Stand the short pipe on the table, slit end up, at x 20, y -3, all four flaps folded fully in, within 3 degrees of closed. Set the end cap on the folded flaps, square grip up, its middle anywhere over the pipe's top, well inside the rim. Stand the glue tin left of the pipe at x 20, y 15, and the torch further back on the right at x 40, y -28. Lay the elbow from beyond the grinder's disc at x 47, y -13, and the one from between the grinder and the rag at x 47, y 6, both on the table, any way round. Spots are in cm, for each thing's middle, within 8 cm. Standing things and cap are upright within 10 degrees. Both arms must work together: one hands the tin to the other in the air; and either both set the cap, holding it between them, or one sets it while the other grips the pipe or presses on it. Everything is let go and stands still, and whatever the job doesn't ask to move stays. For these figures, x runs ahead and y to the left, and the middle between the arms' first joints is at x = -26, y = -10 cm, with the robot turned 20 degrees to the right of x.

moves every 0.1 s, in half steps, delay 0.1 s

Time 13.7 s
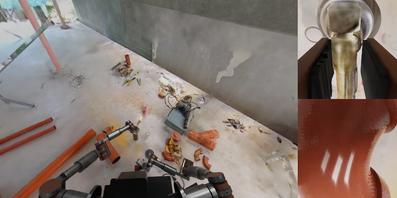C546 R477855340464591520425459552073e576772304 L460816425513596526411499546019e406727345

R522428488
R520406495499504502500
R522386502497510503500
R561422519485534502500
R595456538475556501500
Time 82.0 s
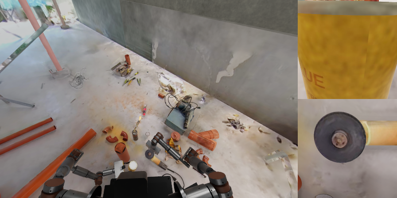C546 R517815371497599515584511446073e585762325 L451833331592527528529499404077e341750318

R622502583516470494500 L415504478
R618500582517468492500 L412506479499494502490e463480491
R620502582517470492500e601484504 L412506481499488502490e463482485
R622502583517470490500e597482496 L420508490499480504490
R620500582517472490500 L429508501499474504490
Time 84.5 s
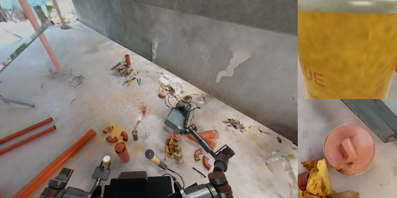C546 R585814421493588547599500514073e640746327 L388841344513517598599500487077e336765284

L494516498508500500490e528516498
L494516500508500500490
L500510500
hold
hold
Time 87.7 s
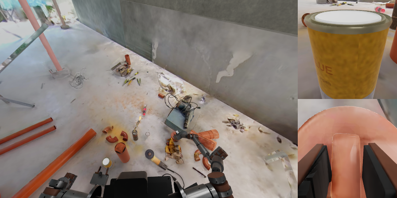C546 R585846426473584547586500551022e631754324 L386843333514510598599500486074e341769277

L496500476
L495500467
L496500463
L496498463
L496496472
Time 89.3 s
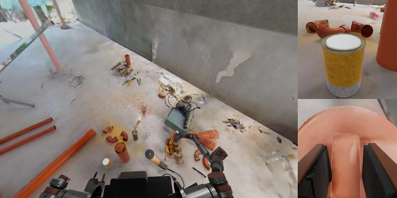C546 R585846426473584547586500551022e631754324 L386823318522511597598499478074e326757278

L502390544501544498500
L500386558504550501500
L501384563504552499500e427348589
L504384566505552497500e440340572
L501380569506552500500
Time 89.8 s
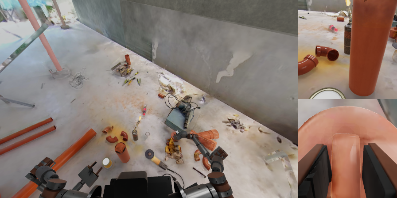C546 R585846426473584547586500551022e631754324 L389792331565509576576497435074e305724296

L504378568509552498500
L499382568509548498500
L503386563509548498500
L501416546507536498500
L500440535506524500500
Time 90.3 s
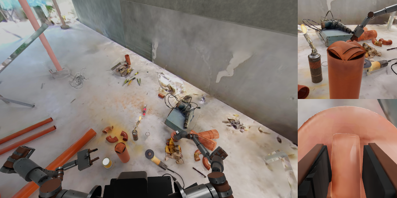C546 R585846426473584547586500551022e631754324 L390763346592503540540499408074e296693299

L501470519504512501500
L500492506
hold
hold
L522508510497496503490
L548518522496492507490
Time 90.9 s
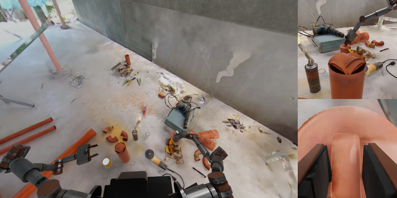C546 R585846426473584547586500551022e631754324 L391762349593506536536500407067e297691300

L570526532495488511460
L588534540492486514460
L595534540492488514460
L594534541492486512470
L596532542492486512491e533566537
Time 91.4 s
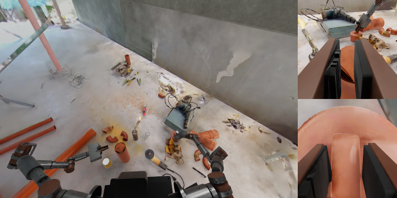C546 R585846426473584547586500551022e631754324 L414771360586521547548501412000e302699309

L594534543490486512500
L583536536493490510500
L572538533491488508500
L541536518495494503500
L515530506
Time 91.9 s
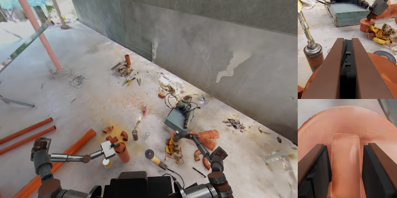C546 R585846426473584547586500551022e631754324 L435780368579531553555500417000e313710321

L501522504
L501514498
L501512498
L500512500
L499498498
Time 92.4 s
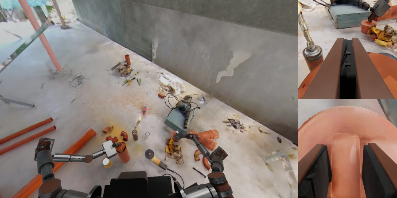C546 R585846426473584547586500551022e631754324 L434783370579529554556501417000e315714322

L499488496
L490492478
L484494462
L481502457
L480504459
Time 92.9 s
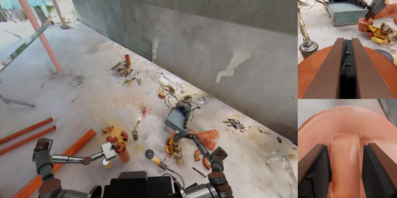C546 R585846426473584547586500551022e631754324 L432783364579531553556499417000e313713320

L488510476
L498514493
L501514498
L500512500
L495484496e498480508
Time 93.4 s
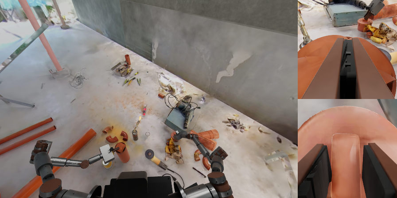C546 R585846426473584547586500551022e631754324 L430783360579529554556501417000e310712316

L491460493e489460503
L454446487506508493500
L412446479509516484500
L393452476511518484500
L385450467511520484500e459426447
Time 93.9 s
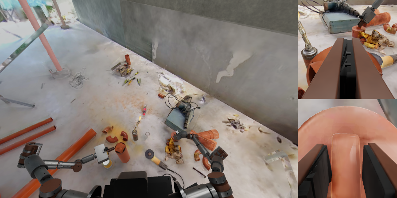C546 R585846426473584547586500551021e631754324 L417772356586520548549498413000e302703307

L382448462513522485500e469430454
L392454469513520485500
L412466481508512488500
L436478484504510493500
L466488495503504497500
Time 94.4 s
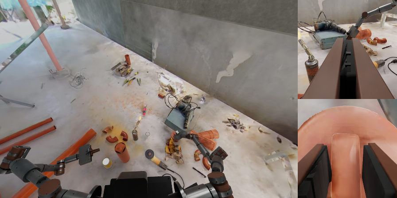C546 R585846426473584547586500551021e631754324 L391761348594504534534499406000e296691298

L494500500
hold
hold
R505482518 L500500500500500500540
R511466534 L500500500500500500540
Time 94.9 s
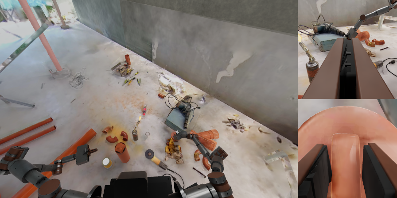C546 R585845426473584546586500551021e633752325 L389761348594504535535500406018e295690297

R507424527 L500500500500500500540
R502388513 L500500500500500500532
R498376506 L500500500500500500518
R488370499
R460378487
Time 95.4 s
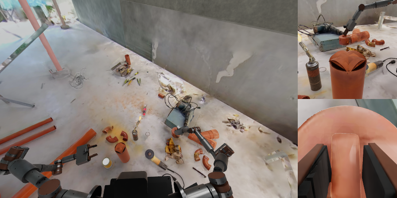C546 R584817429472584546586501550021e639745329 L389761348594504535535500406072e295690297

R434392475e507484510
R410412466e484502512 Le496506491
R387428457 Le496506491
R384436454
R382438454
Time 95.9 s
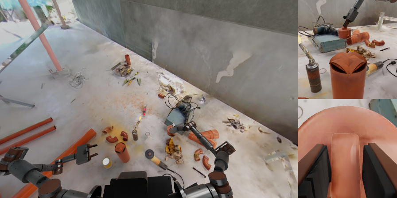C546 R563796420473584546587500550022e638741333 L390760349594504534534500406072e295691296

R382438454
R378436453
R380436453e404516529
R378434453e393516526
R378434453
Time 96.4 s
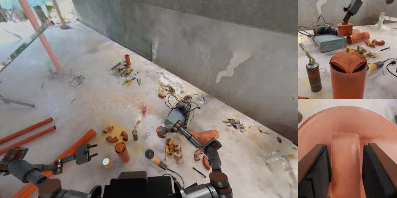C546 R529778406473585546586500550022e614743342 L390760349594504534535500406072e295691296

R376434452
R376434452
R375434450
R377440450501494502490
R377446450502492501490e379478495
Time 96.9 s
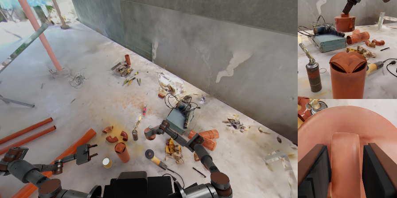C546 R497761393471584546585500552022e583739347 L390760349594504534534500406072e295691296

R376456448500486500490e381476487
R376462448498482501490
R377472450498480499490
R379480451500478500490
R381486449500474500490
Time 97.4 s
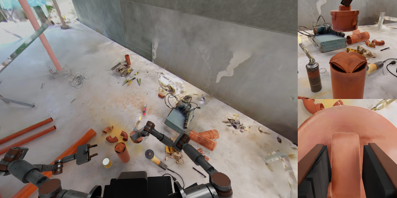C546 R464753380465585540576500565022e556731343 L390760349594504534534500406072e295691296

R385496453500470500490
R386502455500468500490
R388504454500466500490
R416504466499476502490
R437502472499482502490e471466492
